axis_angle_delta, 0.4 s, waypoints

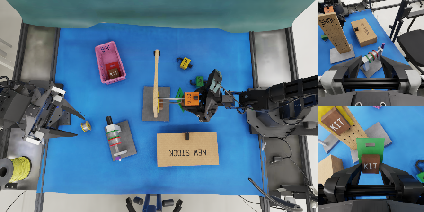R 21 -125 62, 7 84 -54, 87 -32 -38, 37. L -92 214 246, -31 -84 -44, -94 34 1, 43. Camera -132 -15 771, 19 0 -98, 2 -100 1

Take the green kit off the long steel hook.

right position: -0.2 -0.4 0.5; rotation: -0.72 0.57 -0.39 16.7; gripper: 2.6
left position: -0.1 -0.1 0.3; rotation: -0.77 0.04 -0.64 0.3; gripper: 4.3
